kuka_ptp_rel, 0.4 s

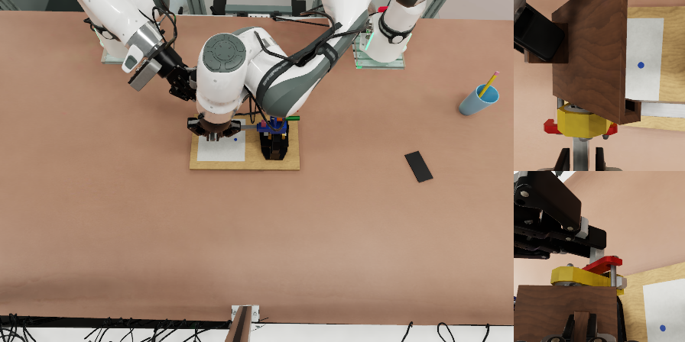R joints 125 -18 -83 -158 3 206 42, 409 -126 263, 46 64 -62, -1 -69 -73, 13. L joints -40 48 -14 -59 0 114 127, 502 -100 233, -6 -20 -98, -5 98 -20, 24. Camera 840 27 936, -32 0 -95, -1 100 0

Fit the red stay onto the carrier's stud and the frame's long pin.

R: PTP_REL {A1 -8.56, A2 2.91, A3 9.60, A4 1.15, A5 2.04, A6 -5.14, A7 -0.27}
R: GRIP(0.0)
L: PTP_REL {A1 0.01, A2 0.00, A3 0.00, A4 -0.04, A5 0.00, A6 0.16, A7 0.00}
L: GRIP(23.8)
